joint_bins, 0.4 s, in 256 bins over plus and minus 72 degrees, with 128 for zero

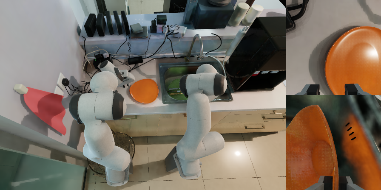R joints 10 39 -43 -129 -44 184 89, 503 -553 -10, 20 -50 -84, -40 -83 39, 5. L joints -25 11 20 -130 -39 134 67, 523 149 105, -1 -39 -92, 3 -92 39, 28. Camera -143 48 1095, 50 -2 -87, -9 -100 -2

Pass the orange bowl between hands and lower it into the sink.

129 133 127 130 129 131 130 0 128 128 128 128 129 128 127 91
